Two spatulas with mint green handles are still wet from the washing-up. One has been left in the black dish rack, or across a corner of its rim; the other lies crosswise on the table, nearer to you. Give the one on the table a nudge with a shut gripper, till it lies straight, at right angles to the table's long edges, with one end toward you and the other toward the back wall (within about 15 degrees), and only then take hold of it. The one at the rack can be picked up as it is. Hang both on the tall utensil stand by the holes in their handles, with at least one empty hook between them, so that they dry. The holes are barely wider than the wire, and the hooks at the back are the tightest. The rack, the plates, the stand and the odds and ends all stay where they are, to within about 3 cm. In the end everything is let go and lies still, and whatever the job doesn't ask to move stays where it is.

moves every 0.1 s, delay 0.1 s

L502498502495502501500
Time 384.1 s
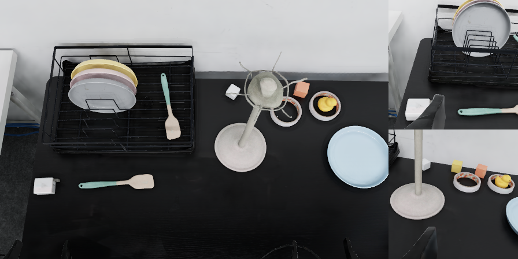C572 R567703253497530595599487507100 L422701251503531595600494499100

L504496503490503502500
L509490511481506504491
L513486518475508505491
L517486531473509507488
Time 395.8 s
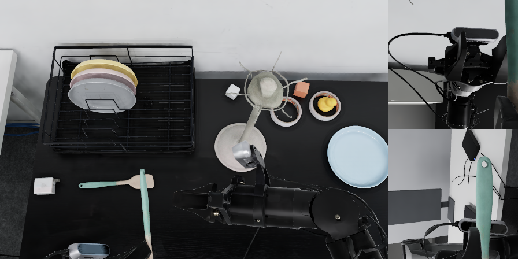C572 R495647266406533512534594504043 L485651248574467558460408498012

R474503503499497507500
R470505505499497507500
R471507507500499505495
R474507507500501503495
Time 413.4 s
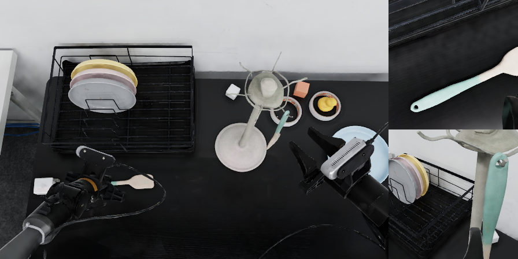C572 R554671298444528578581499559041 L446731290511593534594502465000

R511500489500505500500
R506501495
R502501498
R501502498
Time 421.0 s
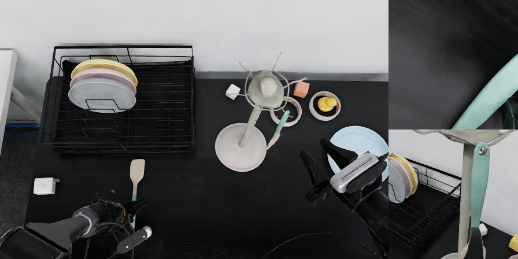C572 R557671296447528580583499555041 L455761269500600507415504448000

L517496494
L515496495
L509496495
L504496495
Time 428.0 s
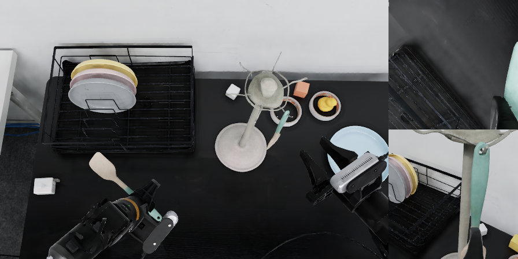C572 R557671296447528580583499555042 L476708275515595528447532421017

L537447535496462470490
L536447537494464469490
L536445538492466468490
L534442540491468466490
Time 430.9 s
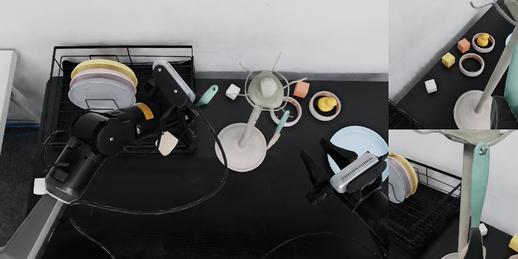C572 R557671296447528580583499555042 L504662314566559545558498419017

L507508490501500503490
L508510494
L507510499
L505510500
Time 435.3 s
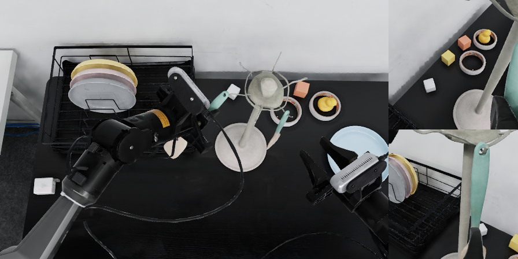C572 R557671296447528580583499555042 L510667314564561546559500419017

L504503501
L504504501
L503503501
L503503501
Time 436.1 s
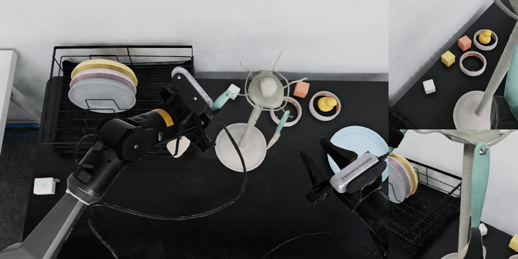C572 R557671296447528580583499555042 L511668315564561547559500419017

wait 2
L500501500499505502490
L500502502499510504490
L502503501500514501490
L504503499500515497490
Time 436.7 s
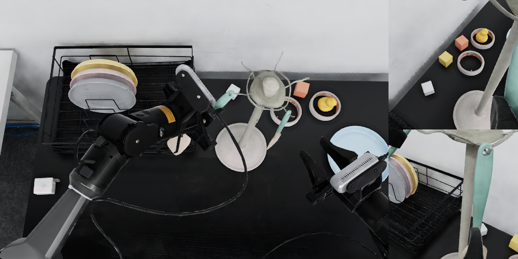C572 R557671296447528580583499555042 L512668315566562542552502415017

L507503498502511491490
L508503497504507488490
L506505500505503486490
L503506501505500486490
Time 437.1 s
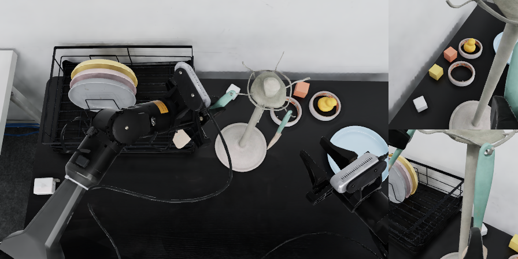C572 R557671296447528580583499555042 L514669316576552539545501411017

L504505499504501487490
L506504497504503487490
L505504499505503486490
L504503501506502485490
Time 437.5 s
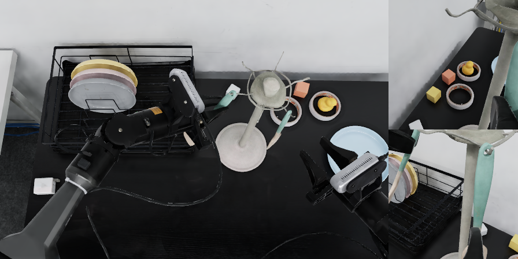C572 R557671296447528580583499555042 L515671317583537541544500410017

L504503502505507486490
L504502504504511487490
L503502501501514492490
L502502500500515495490
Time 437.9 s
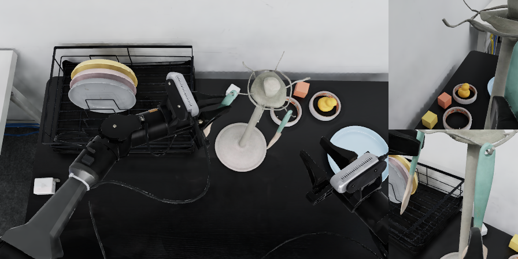C572 R557671296447528580583499555042 L517671319590524536536500407017

L501502498499510498490
L500503496499507499490
L499503497498503500490
L500502497
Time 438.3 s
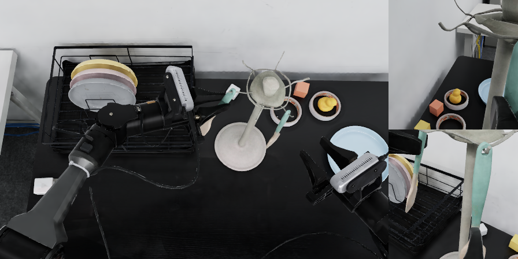C572 R557671296447528580583499555042 L517671320593522529530500405017

L500502497
L500502497
L500502497
L500502497
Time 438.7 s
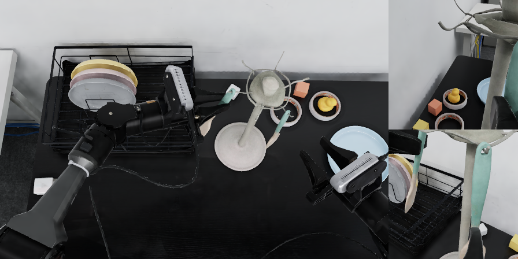C572 R557671296447528580583499555042 L517671319593522529530499405017

L501502498
L501501498
L501501498
L501501498
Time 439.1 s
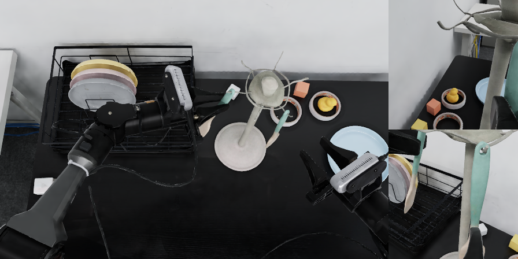C572 R557671296447528580583499555042 L516671319593522528529499404017

L501501498
L501501498
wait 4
L501501499500501500525
L501501499500501500525
L500501499500500500520
L498498503
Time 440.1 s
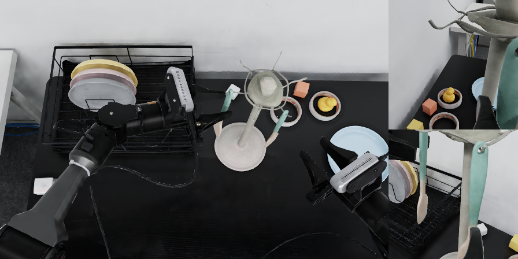C572 R557671296447528580583499555042 L517672318594523526527498404041

L497497504
L497496504
L497496504
L497496504
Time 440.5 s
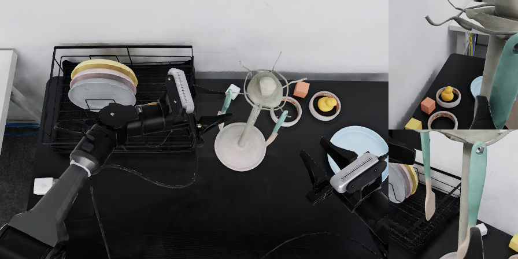C572 R557671296447528580583499555042 L517673318594523526527498404042

L498496503
L490495501500498500500
L482494498499497500500
L469493494497494501500
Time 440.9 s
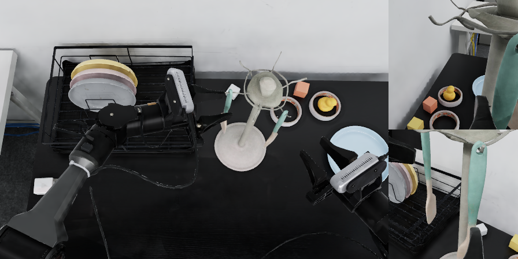C572 R557671296447528580583499555042 L516672318593524528529498404042

L459493491496493501500
L464494491497493501500
L472496493497495500500
L485498496
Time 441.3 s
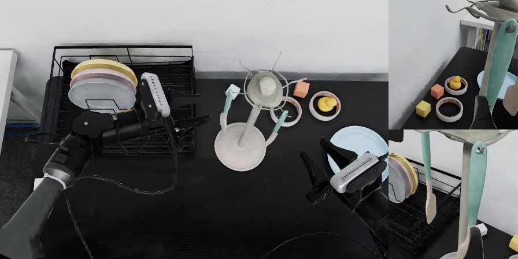C572 R557671296447528580583499555042 L503670315590526534536495407042

L493499498
L498499498
L500498498
L501498498
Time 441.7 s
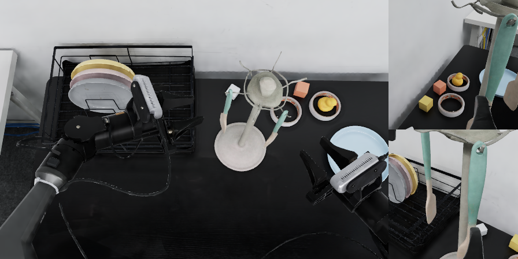C572 R557671296447528580583499555042 L502671315590526535537494407042

L501498498
hold
hold
hold
hold
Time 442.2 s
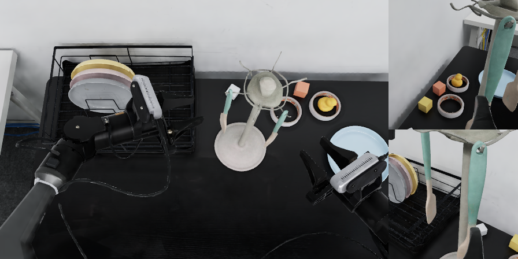C572 R557671296447528580583499555042 L502670314590526534537494407042

hold
hold
hold
hold
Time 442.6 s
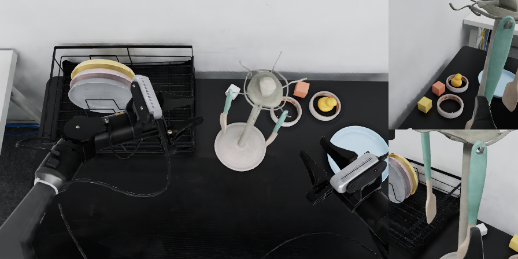C572 R557671296447528580583499555042 L502670314590526534537494407042

hold
hold
hold
hold
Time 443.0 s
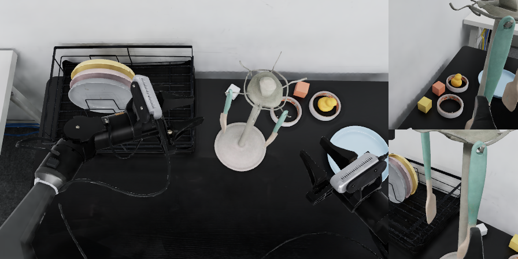C572 R557671296447528580583499555042 L502670314590526534537494407042

hold
hold
hold
hold
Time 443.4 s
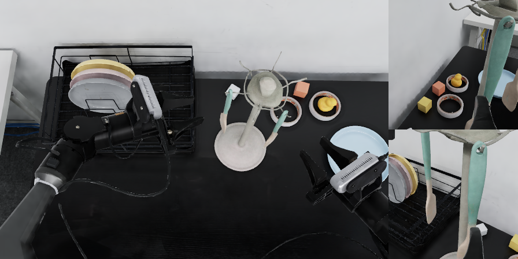C572 R557671296447528580583499555042 L502670314590526534537494407042

done
